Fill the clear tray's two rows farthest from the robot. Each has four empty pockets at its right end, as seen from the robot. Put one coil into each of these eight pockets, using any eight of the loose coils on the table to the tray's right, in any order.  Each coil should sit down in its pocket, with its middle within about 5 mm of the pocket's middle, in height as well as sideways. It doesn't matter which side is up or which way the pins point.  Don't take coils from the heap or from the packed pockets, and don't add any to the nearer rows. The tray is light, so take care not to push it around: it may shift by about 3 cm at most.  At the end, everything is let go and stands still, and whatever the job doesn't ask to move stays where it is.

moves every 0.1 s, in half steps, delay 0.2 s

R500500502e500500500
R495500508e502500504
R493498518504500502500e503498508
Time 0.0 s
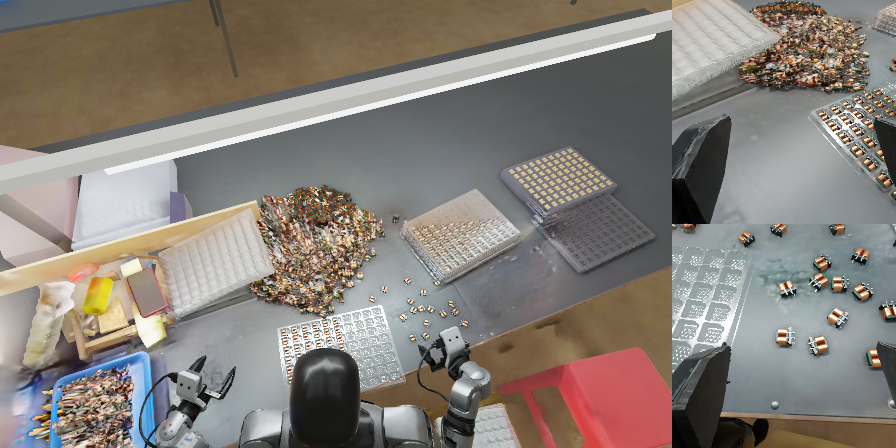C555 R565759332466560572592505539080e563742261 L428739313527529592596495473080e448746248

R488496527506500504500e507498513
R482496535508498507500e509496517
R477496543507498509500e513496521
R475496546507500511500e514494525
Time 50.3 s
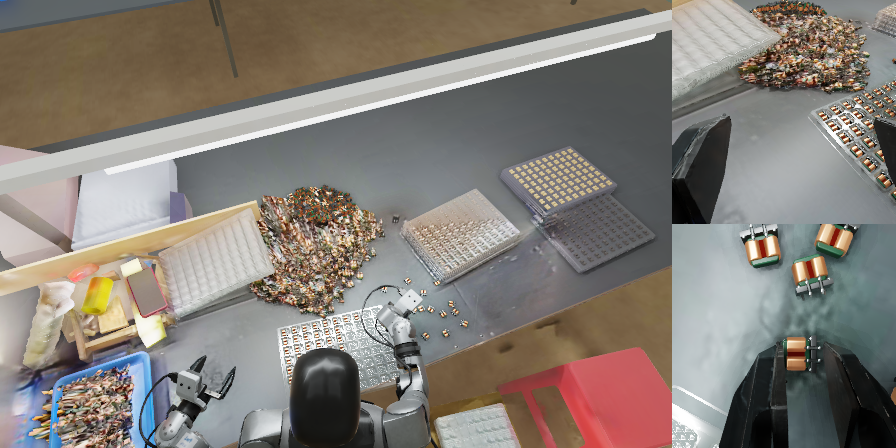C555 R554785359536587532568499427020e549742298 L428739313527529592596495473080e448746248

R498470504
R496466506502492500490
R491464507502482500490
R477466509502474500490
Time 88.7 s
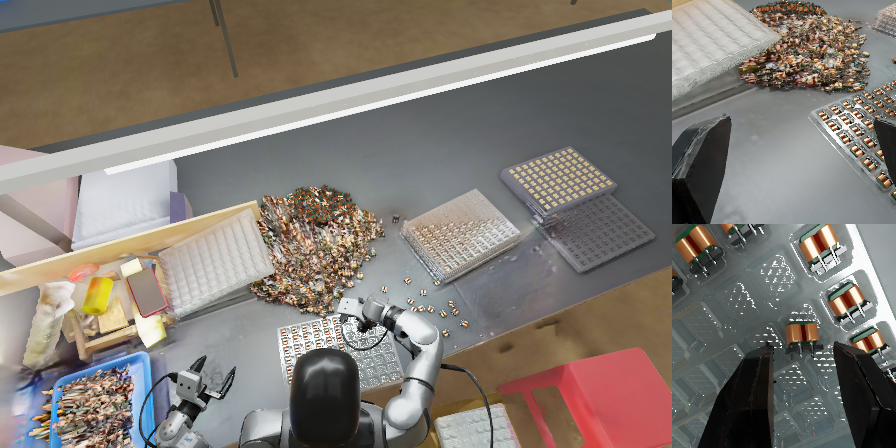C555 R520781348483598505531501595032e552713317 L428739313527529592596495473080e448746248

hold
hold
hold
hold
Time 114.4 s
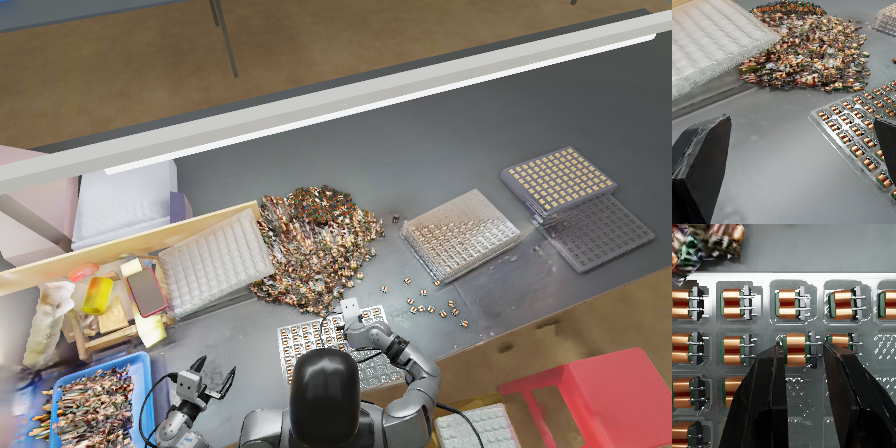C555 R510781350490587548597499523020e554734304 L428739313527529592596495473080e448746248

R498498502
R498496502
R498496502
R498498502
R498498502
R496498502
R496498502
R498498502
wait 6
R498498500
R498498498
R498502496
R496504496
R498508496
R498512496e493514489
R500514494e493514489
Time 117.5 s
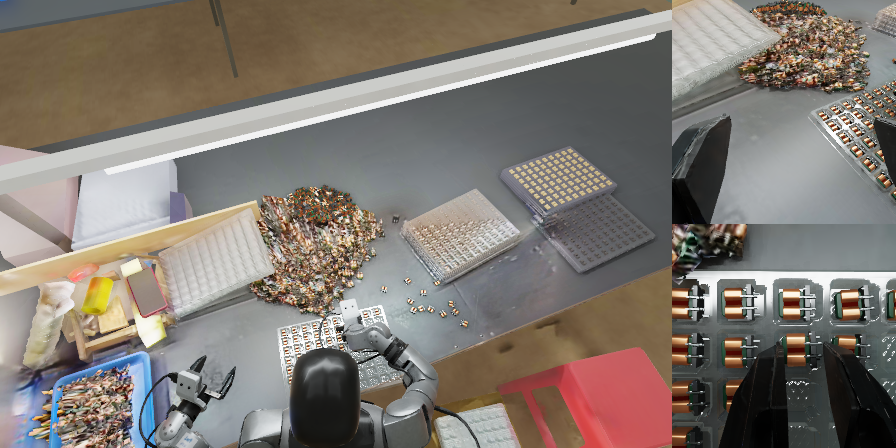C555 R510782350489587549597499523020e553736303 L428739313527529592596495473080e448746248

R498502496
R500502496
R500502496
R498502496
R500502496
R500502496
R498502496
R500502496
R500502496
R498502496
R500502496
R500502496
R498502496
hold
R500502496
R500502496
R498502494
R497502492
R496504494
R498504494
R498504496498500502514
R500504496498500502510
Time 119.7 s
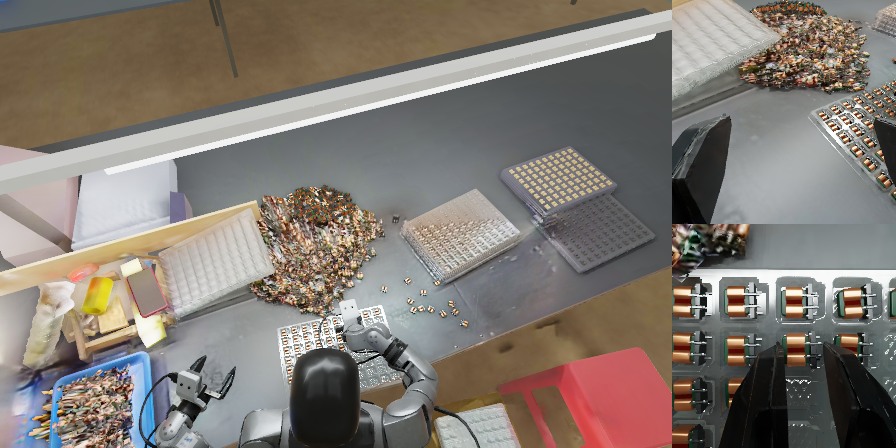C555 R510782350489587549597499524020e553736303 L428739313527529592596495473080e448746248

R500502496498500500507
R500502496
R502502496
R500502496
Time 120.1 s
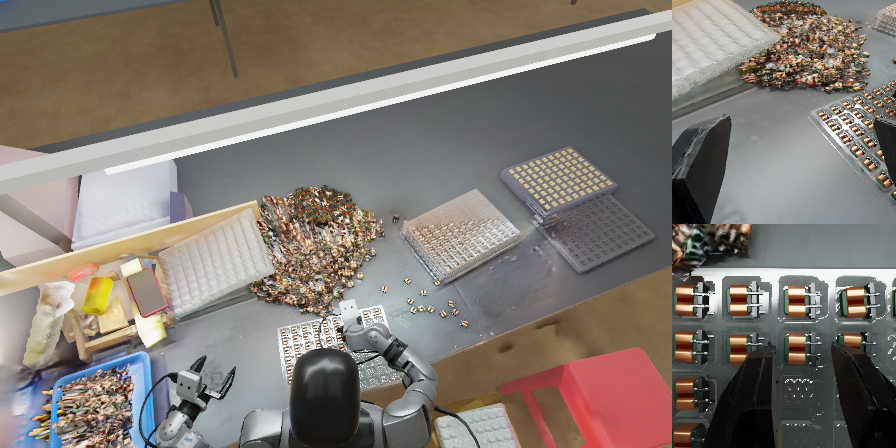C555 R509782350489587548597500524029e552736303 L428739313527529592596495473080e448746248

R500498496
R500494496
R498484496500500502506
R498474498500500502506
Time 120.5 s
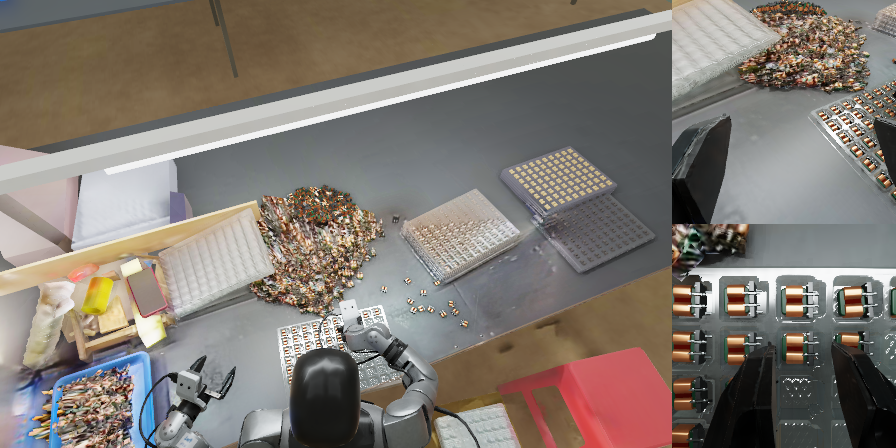C555 R510782350489587548597499523029e552736303 L428739313527529592596495473080e448746248

R516470499500504500500
R534470500500506500500e515502487
R558476500500510502500e528504478
R572482499500512502500
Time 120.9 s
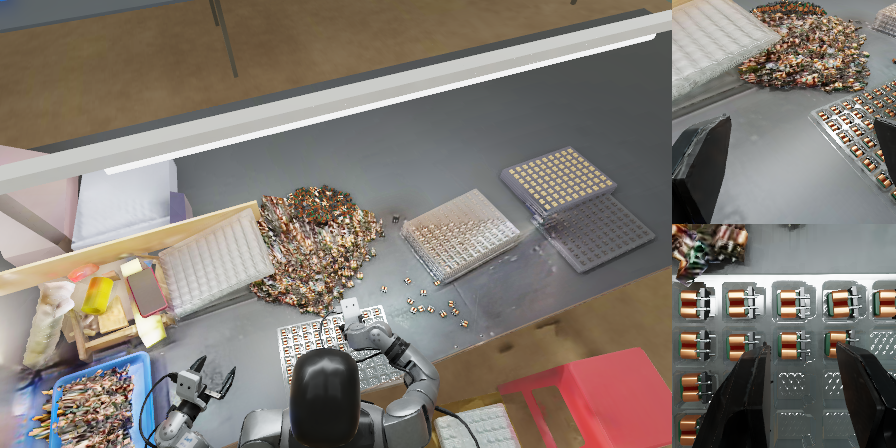C555 R511778350490587549598499522035e554736302 L428739313527529592596495473080e448746248

R552488499500508502500
R548490499500506502500
R558492500500508502500
R564492498500510500500
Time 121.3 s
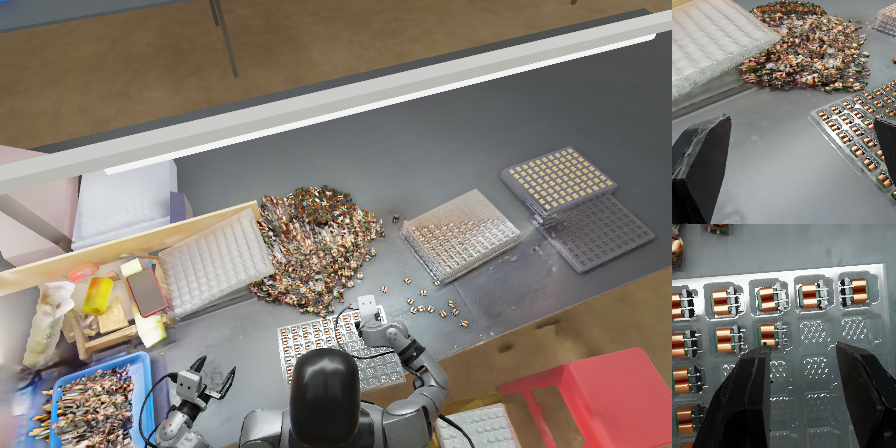C555 R522775351493586550599499515035e560735299 L428739313527529592596495473080e448746248

R562494498500510502500e526498474
R568494500500510504500e524496474
R576494501500510500500
R584494506502514498500
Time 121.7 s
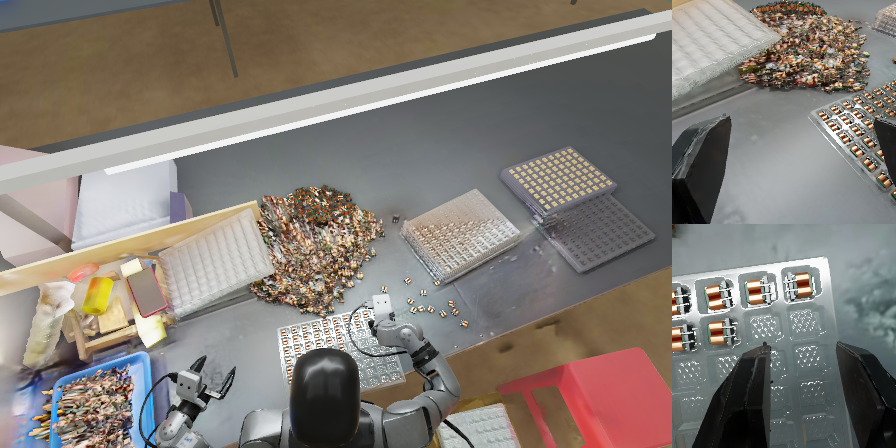C555 R532774351496587550600499510035e564734296 L428739313527529592596495473080e448746248

R584498502500514500500
R584498502500514500500
R582498501500514500500
R584500502500516500500
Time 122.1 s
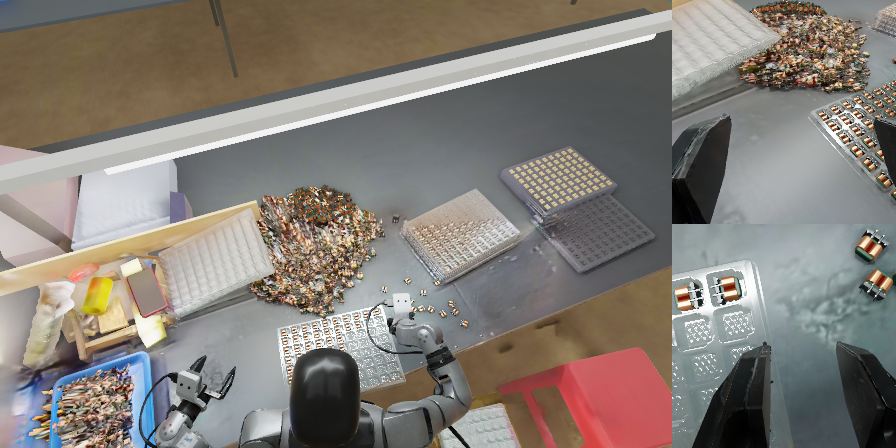C555 R547773352499586551600500502035e570731291 L428739313527529592596495473080e448746248

R580502501500516500500
R584500504502518498500
R588500502502518498500
R580500501500516498500
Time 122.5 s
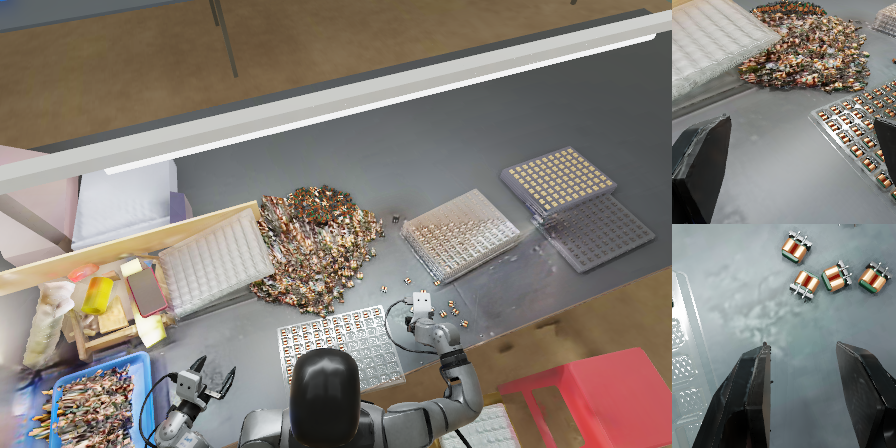C555 R559773352502586551600500495035e574727289 L428739313527529592596495473080e448746248

R580502499500518500500
R584504500500520500500
R570500501502516498500
R574502501502518496500
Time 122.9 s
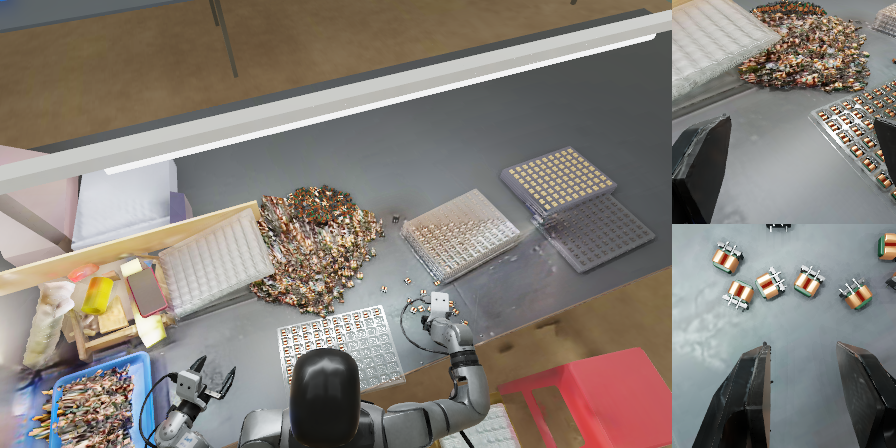C555 R573774353507586551599501485035e576724287 L428739313527529592596495473080e448746248

R576502501502520498500
R584506500500522496500
R578510495498522496500
R557506494498514496500
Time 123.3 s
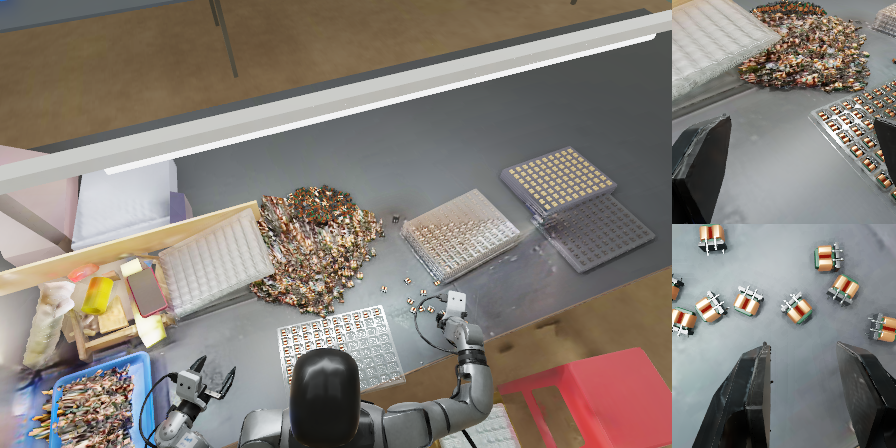C555 R584774354512585551597501475035e577722288 L428739313527529592596495473080e448746248

R549506493498514496500
R543506493500514496500
R542506495500514496500
R532510494498512498500
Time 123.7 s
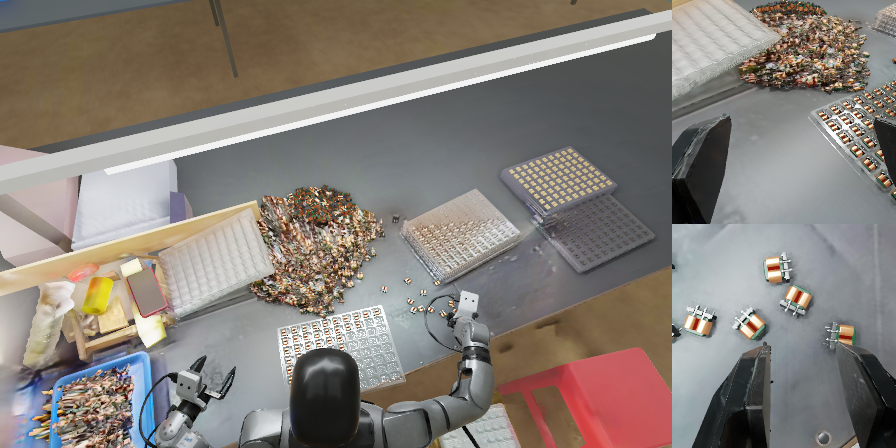C555 R593775354517585550594501467035e576721290 L428739313527529592596495473080e448746248

R530508496498510498500
R528510494498510498500
R525508490498508498500
R521510491498510498500
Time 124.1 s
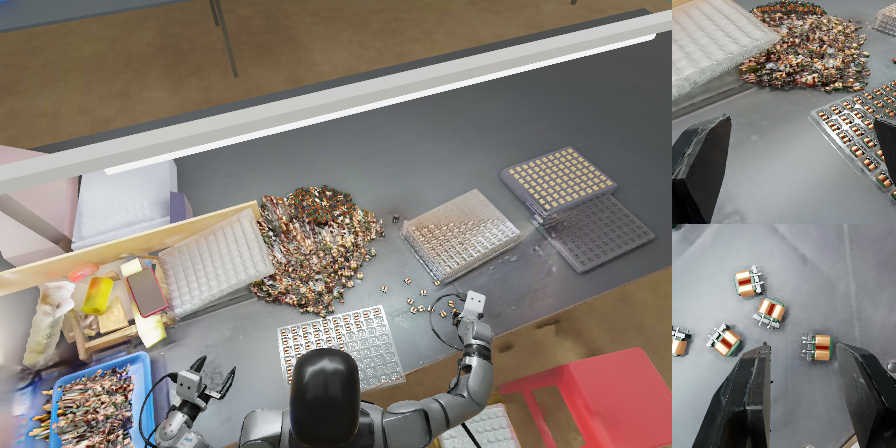C555 R597776355520585549592501461035e575721292 L428739313527529592596495473080e448746248

R518510493498512498500
R518508493498512496500
R516506493500508496500
R514502495500506498500
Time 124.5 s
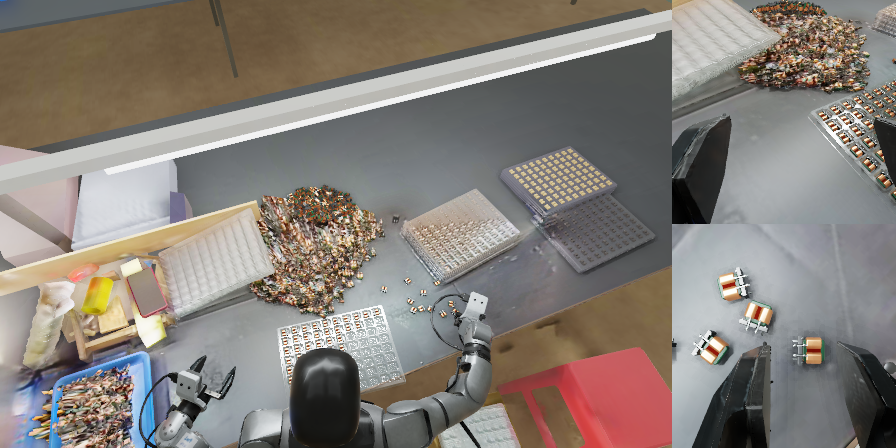C555 R599778355522585548590501457035e575722293 L428739313527529592596495473080e448746248

R511504493
R511502493
R508500495
R509500493
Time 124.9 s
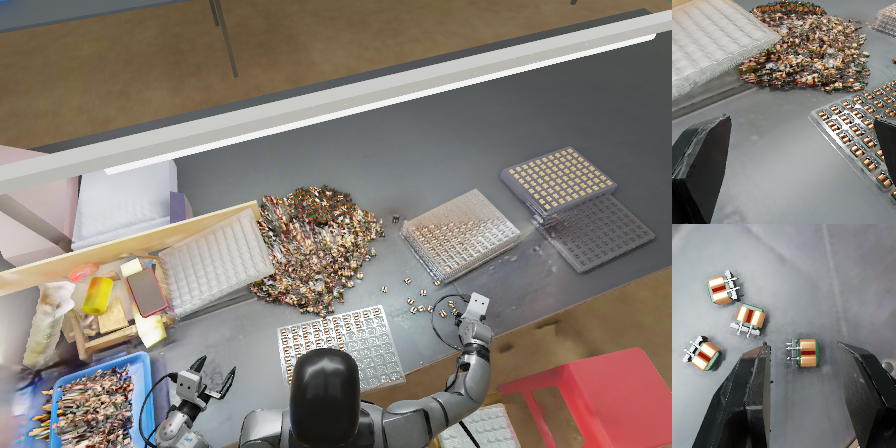C555 R600779355524584548589501454035e574722293 L428739313527529592596495473080e448746248

R509500493
R508500495
R509500493
R509500493
R509500493
R509500493
R509500493
R509502493
R509500493
R509500493
R509500493
R509500493
R509500493
R509500493
R508500495
R506500496
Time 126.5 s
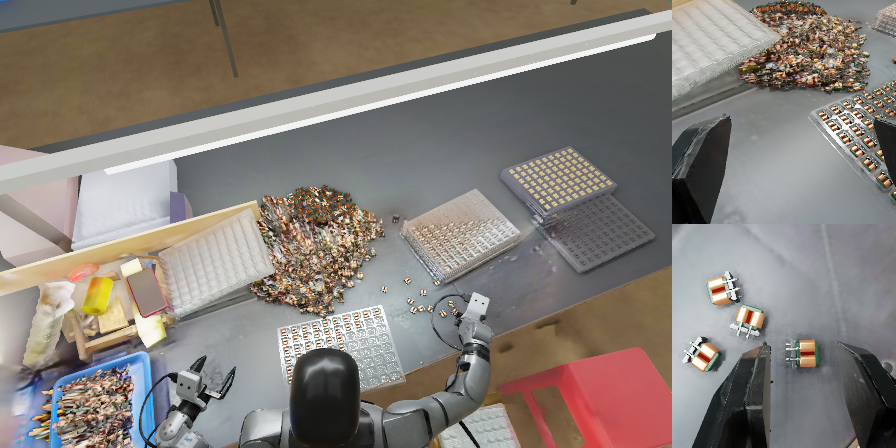C555 R600779355524584548589501454035e574722293 L428739313527529592596495473080e448746248

R504500496
R504500496
R504500498
R504500498
R504500496
R504500498
R504498498
R504502498
R502506498500498498500
R502512498
R502518498
R502516496
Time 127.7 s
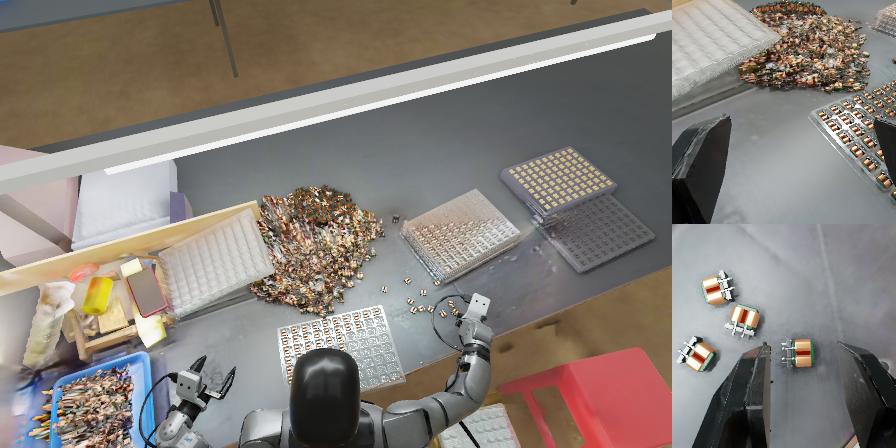C555 R600779354524584548589501454035e574722293 L428739313527529592596495473080e448746248

R504514496
R502514500
R502514498
R504512498
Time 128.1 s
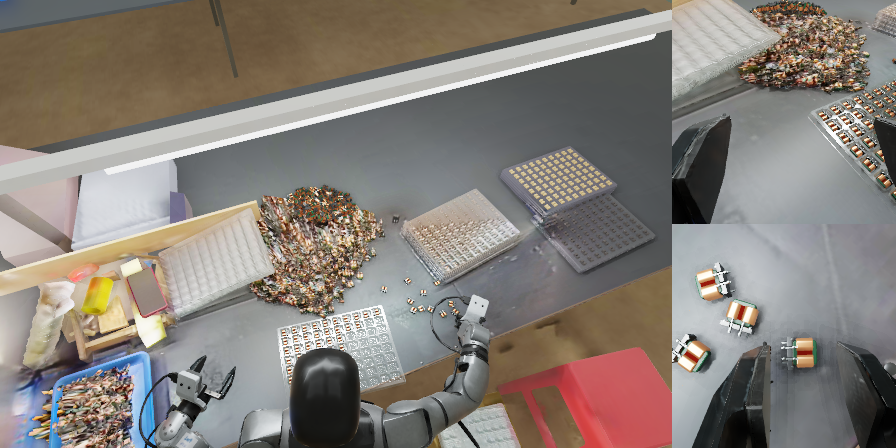C555 R600782354524584548589501454035e574723293 L428739313527529592596495473080e448746248

R504510498
R502510498
R502508498
R502504500
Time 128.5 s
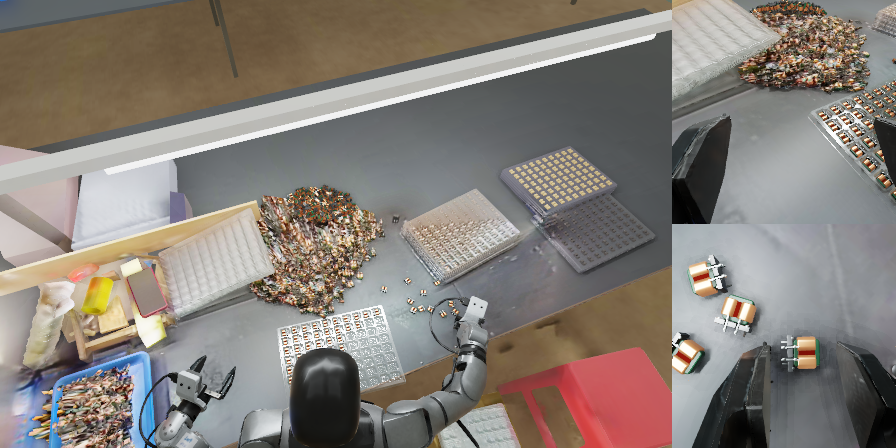C555 R600784354524584548589501454035e573724294 L428739313527529592596495473080e448746248

hold
hold
hold
hold
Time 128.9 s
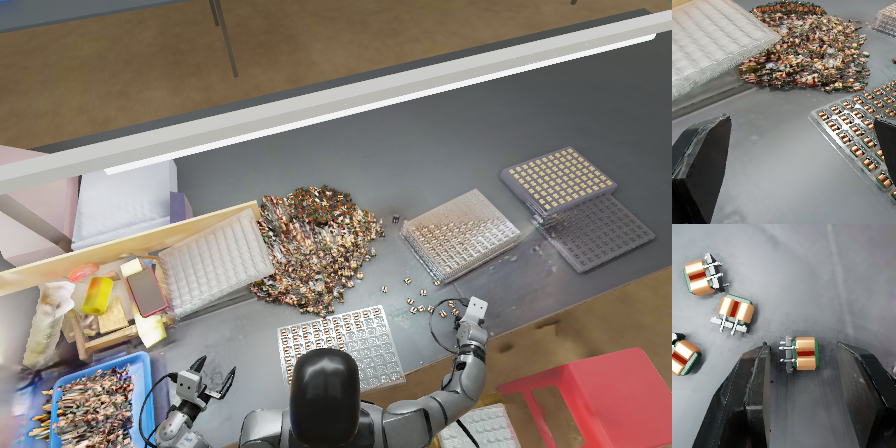C555 R600784354524584548589500454035e573724294 L428739313527529592596495473080e448746248

R500502498498498500466
R500502500498498500466
R500500500500498500480
R502500498500500498481
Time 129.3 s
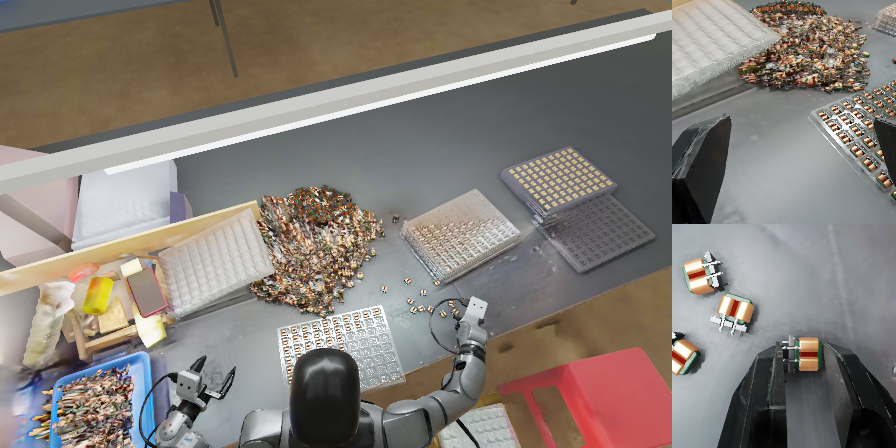C555 R600785354524584548589500455021e573724294 L428739313527529592596495473080e448746248

R500500498500500500481
R502500498500500500481
R502496498
R502492498
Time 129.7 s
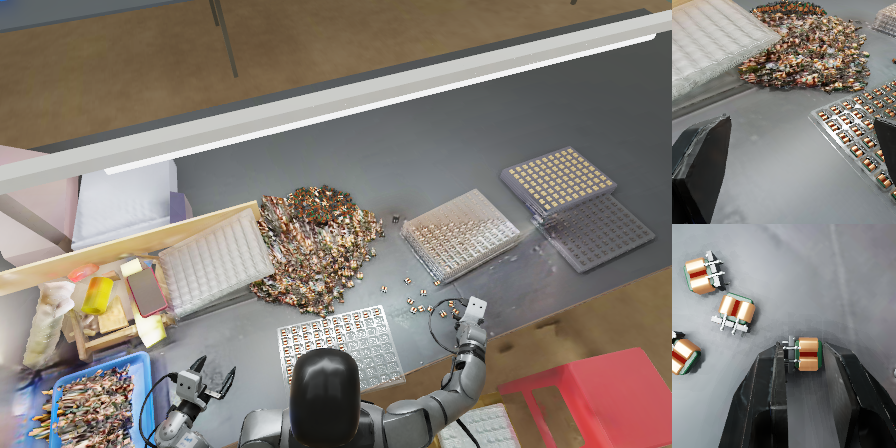C555 R600785354524584548589499455020e573724294 L428739313527529592596495473080e448746248

R502482498
R502472498
R484466499500498500490
R464462500500492500490
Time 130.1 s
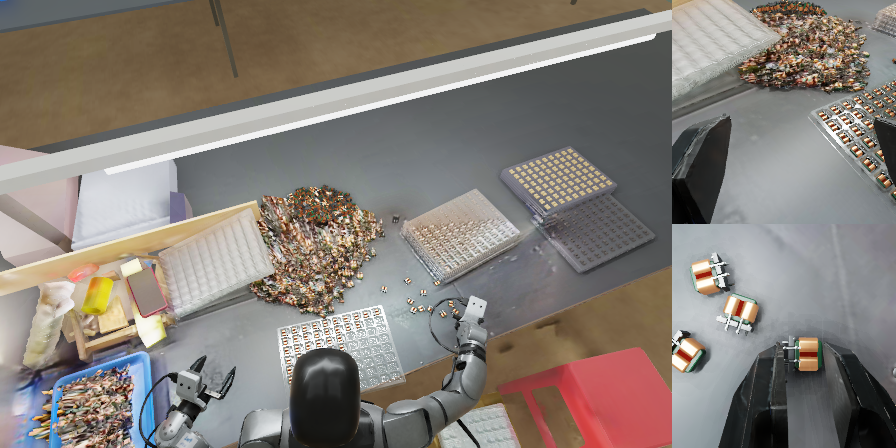C555 R600783354524584548590499456020e573724294 L428739313527529592596495473080e448746248

R436468502502486502490
R422468505502484502490
R433474508504488502490
R429478507504488504490
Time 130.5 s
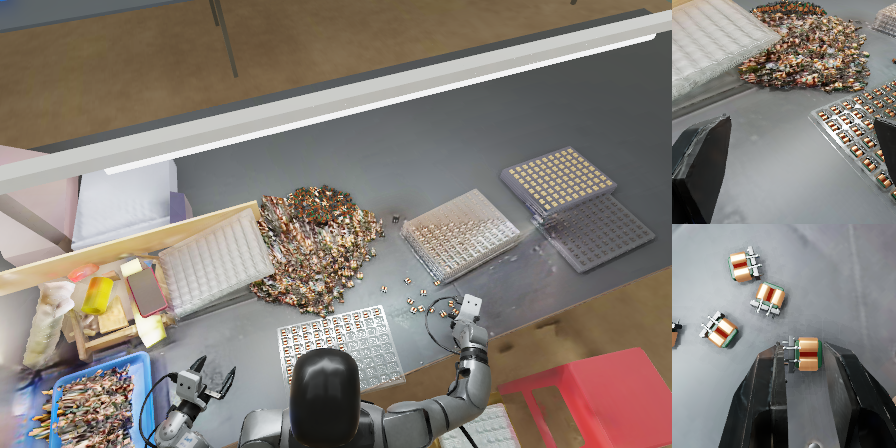C555 R594779353523585548592498460020e575723290 L428739313527529592596495473080e448746248

R426486503502488502490
R422486503502486502490
R420486505502484502490
R420488503502484502490
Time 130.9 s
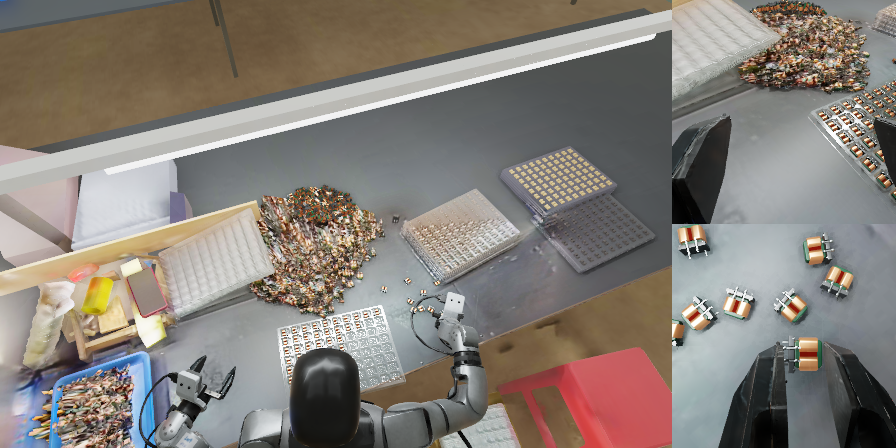C555 R581776354518585550595499468020e575726288 L428739313527529592596495473080e448746248

R418490501502484502490
R414490500502482502490
R414492500500480502490
R418494501500480502490
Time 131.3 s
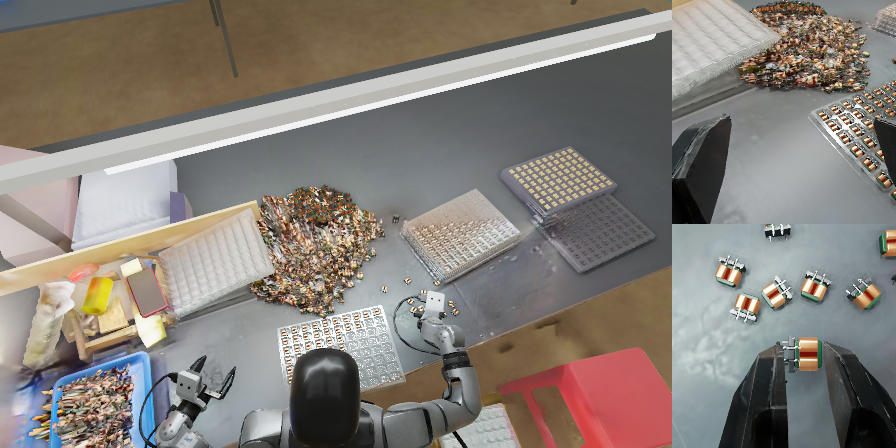C555 R569775354514584552597499476020e573729288 L428739313527529592596495473080e448746248

R418498501500480500490
R416500498500480500490
R424500499500482502490
R428502499500480502490
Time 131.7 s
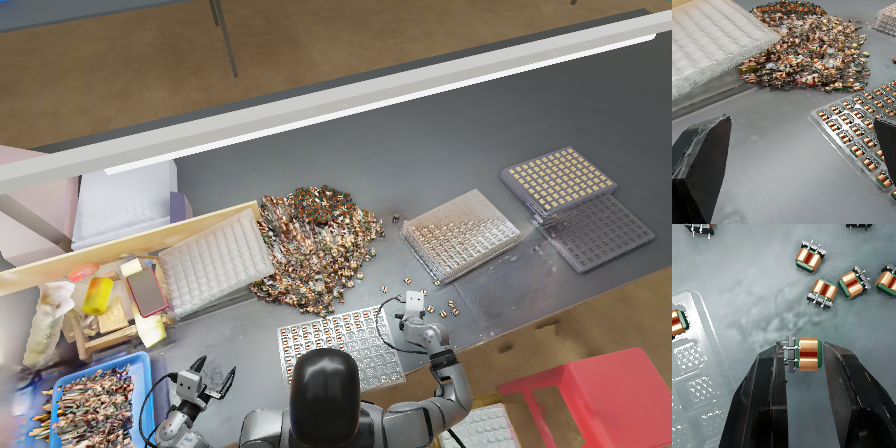C555 R553774355507584553599499488020e569732291 L428739313527529592596495473080e448746248

R424504499500478500490
R442502498500482500490
R450504499500482500490
R454506499502482500490
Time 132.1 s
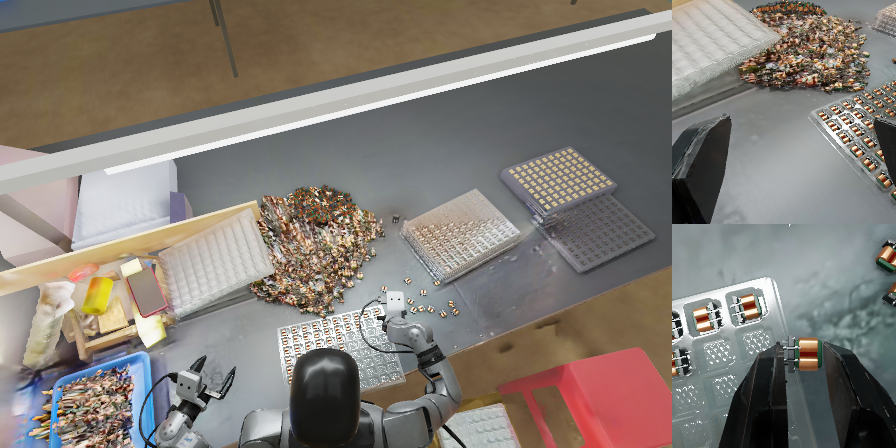C555 R539775355500585553600500500020e565735294 L428739313527529592596495473080e448746248

R454506501502484500490
R462508499500486500490
R466508500500486500490
R472510498500486500490
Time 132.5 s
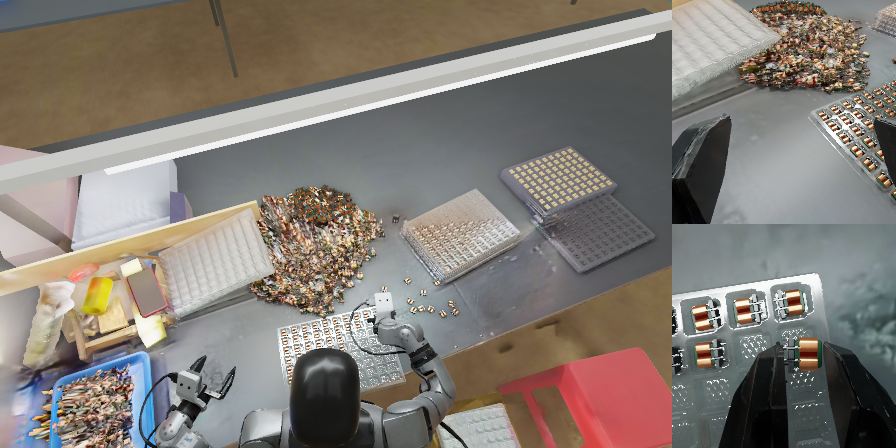C555 R532776354496584553600500509020e562736296 L428739313527529592596495473080e448746248

R478506499500490500490
R482506501500490502490
R480508501500490502490
R482510499500488500490
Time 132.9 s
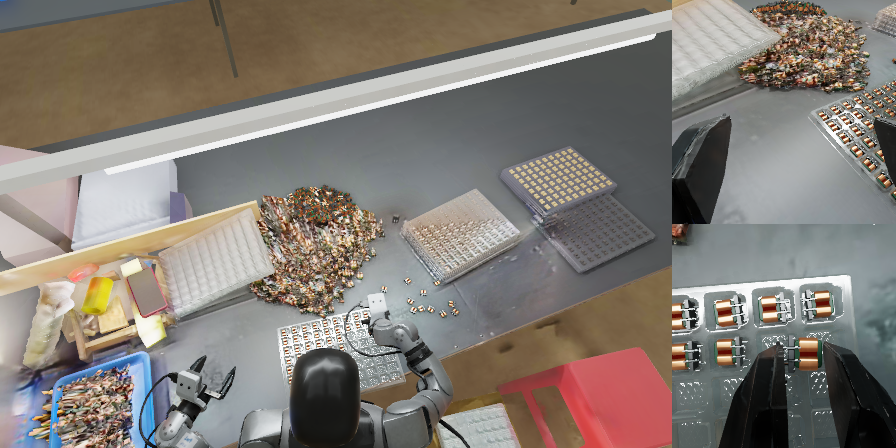C555 R529778354493585553599499515020e561736297 L428739313527529592596495473080e448746248

R488504501502492500490
R490504501502492502490
R492504501502494502490
R494504502
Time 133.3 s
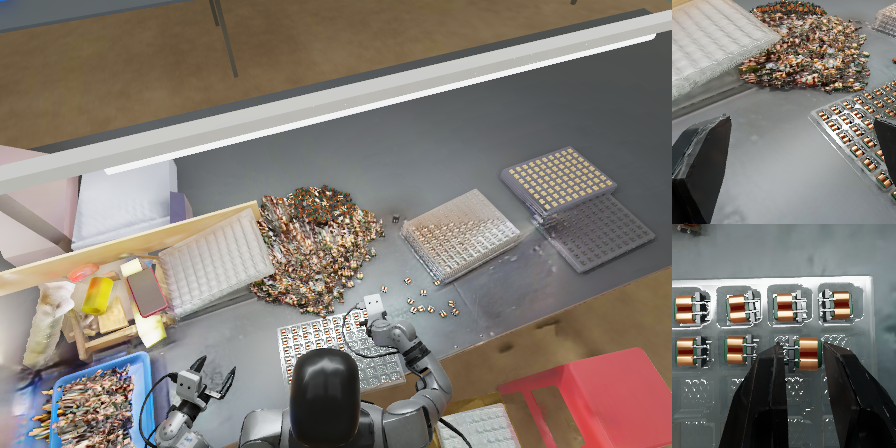C555 R526779354489585552598499521020e560736297 L428739313527529592596495473080e448746248

R496502502
hold
R496498500
R496496500
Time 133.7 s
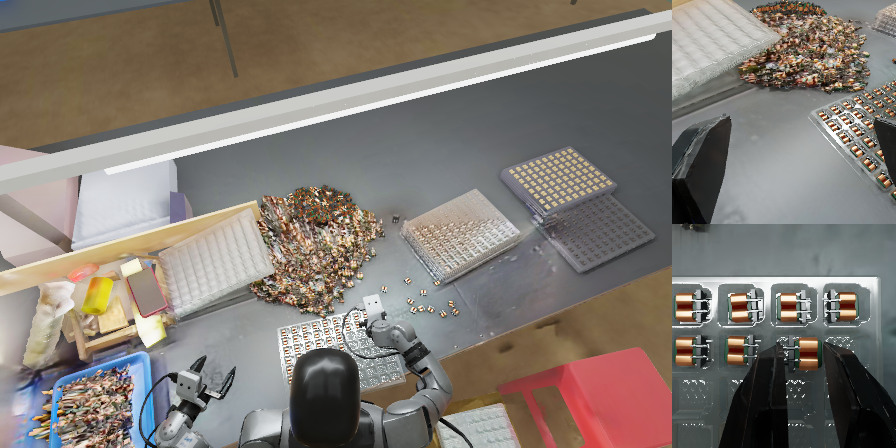C555 R526780354488584552597499523020e560736297 L428739313527529592596495473080e448746248

R496496500
R496496500
R496496500
R494496500
R494496500
R496498500
R496498500
R496498500
R496498500
hold
R496498500
R496498500
R496498500
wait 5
R498502498
R496502498
R496504498
R498506500
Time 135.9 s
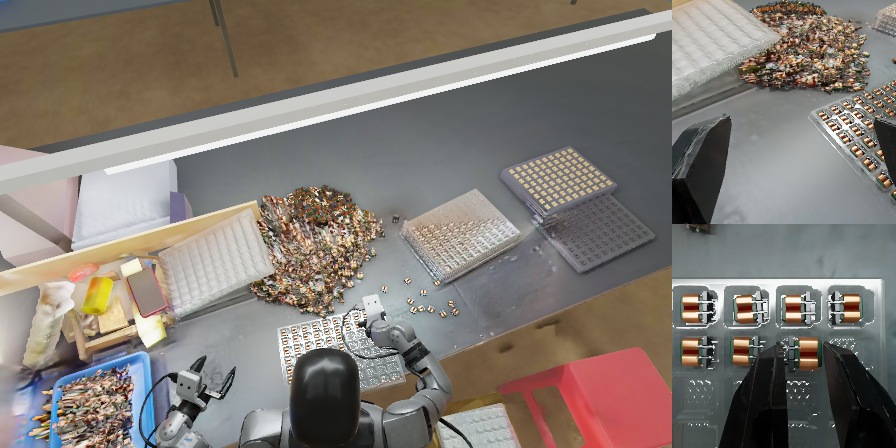C555 R525780354487584553597500523020e560736297 L428739313527529592596495473080e448746248

R500508500
R502512500
R502514500
R502512500
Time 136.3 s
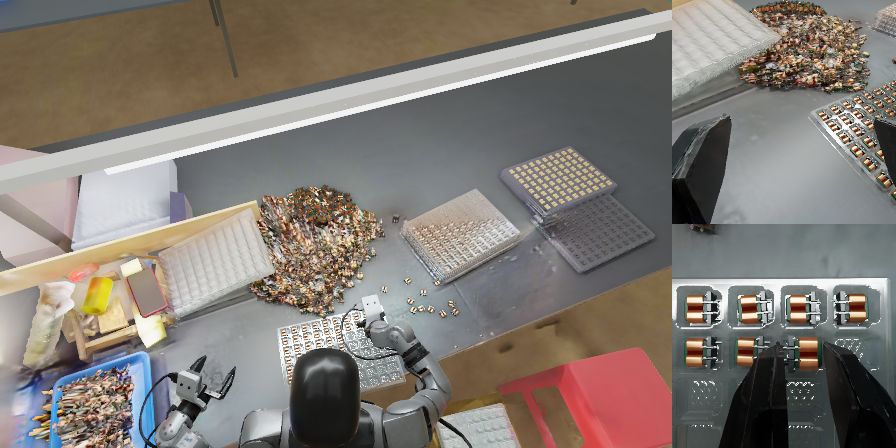C555 R524780354487584553597501523020e560736297 L428739313527529592596495473080e448746248

R502508500
R502506500
R502506500
R502504500
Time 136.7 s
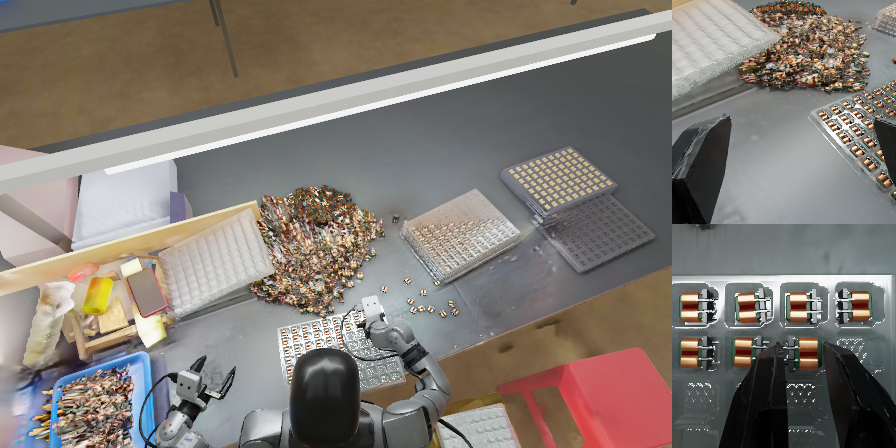C555 R524782354487584553597500523020e560737297 L428739313527529592596495473080e448746248

R502504498
R502504498
R502504498
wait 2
R504502500
R506502502
R504502502
